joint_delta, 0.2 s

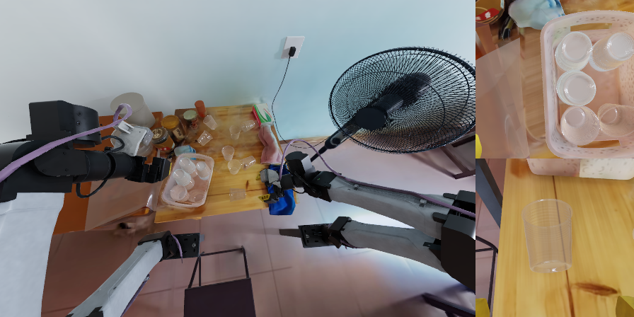R joints 34 80 30 0 -45 -36, 188 -45 95, -1 84 -54, 100 -2 -5, 72. L joints 7 64 77 -78 9 19, 232 312 269, 44 -11 -89, -24 -97 0, 93. Camera 46 73 638, 46 -6 -89, -6 -100 3

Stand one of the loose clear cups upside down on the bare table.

R513533499560485492499 L593529558480500473501
